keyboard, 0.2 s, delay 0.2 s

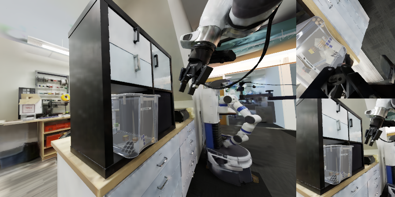R 153 -37 373, -35 91 20, 23 29 -93, 54. Camera 243, 0 -4 100, 100 6 0

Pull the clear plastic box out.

> a31 r8 w26 i4 q8 l2 x9
